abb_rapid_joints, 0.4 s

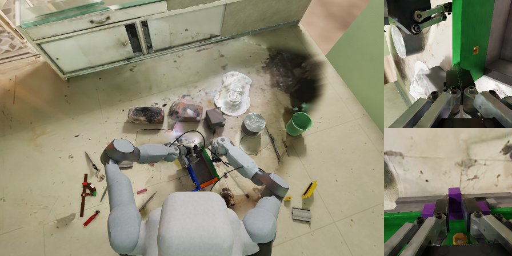R joints -27 60 -33 73 146 11 71, 433 -159 83, -4 6 -100, -90 -43 1, 16. L joints -10 -69 102 -76 10 2 -8, 495 -81 157, 32 -68 -66, -27 60 -75, 0. Camera 46 15 1509, 41 -2 -91, 0 -100 2
T_ROB_R: MoveAbsJ [-26.5,59.8,-33.0,73.3,145.6,11.3,70.6], vmax, fine, tool0;
T_ROB_R: g_MoveTo 16.3;
T_ROB_L: MoveAbsJ [-9.7,-68.7,101.7,-76.1,9.8,1.8,-7.7], vmax, fine, tool0;
T_ROB_L: g_MoveTo 0.0;

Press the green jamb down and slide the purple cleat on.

T_ROB_R: MoveAbsJ [-26.8,59.2,-32.8,74.2,145.7,11.7,70.4], vmax, fine, tool0;
T_ROB_R: g_MoveTo 35.6;
T_ROB_L: MoveAbsJ [-9.6,-68.7,101.8,-76.1,9.7,1.9,-7.4], vmax, fine, tool0;
